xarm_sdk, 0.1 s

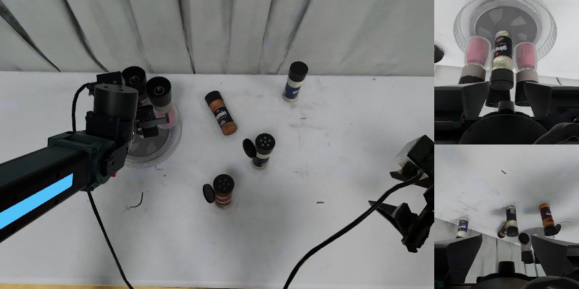R 320 -262 212, 42 50 -76, -73 68 4, 67. L 486 196 137, 69 13 -71, -20 98 -2, 50. Camera 149 1 719, 44 2 -90, 3 -100 -1
right.set_servo_cartesian([320.5, -262.3, 212.1, 177.0, 40.7, -135.1])
right.set_gripper_position(677)
left.set_servo_cartesian([486.5, 195.7, 136.8, -178.5, 44.5, -167.3])
left.set_gripper_position(509)

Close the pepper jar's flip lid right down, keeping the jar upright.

right.set_servo_cartesian([340.7, -243.3, 193.5, 176.9, 46.3, -131.5])
right.set_gripper_position(682)
left.set_servo_cartesian([458.1, 208.9, 152.6, -178.9, 43.0, -166.2])
left.set_gripper_position(521)
